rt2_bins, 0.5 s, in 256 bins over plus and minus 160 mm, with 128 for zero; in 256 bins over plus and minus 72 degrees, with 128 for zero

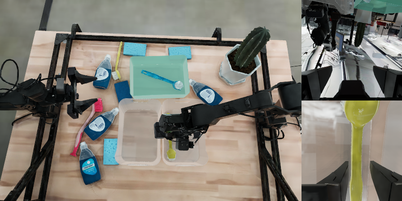R -85 -57 30, -17 30 -94, -7 95 31, 24. L 37 227 208, 19 -98 8, 97 17 -16, 80. Camera -221 19 939, 30 1 -95, 5 -100 0

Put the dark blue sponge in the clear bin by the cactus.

0 129 122 147 127 128 125 171 131 124 126 141 126 126 0
